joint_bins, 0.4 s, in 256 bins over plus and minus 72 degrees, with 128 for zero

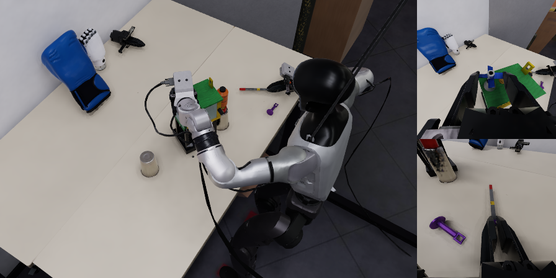R joints 12 -66 16 14 57 -20 33, 252 -282 24, 79 44 -43, 48 -88 -1, 8. L joints -88 61 -44 12 -77 50 -20, 402 67 277, 60 -69 -42, -76 -65 -1, 42. Camera -96 729 1237, 29 -48 -83, -85 -52 0

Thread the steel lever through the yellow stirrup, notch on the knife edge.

130 125 126 125 130 129 127 0 128 128 128 128 128 128 128 0
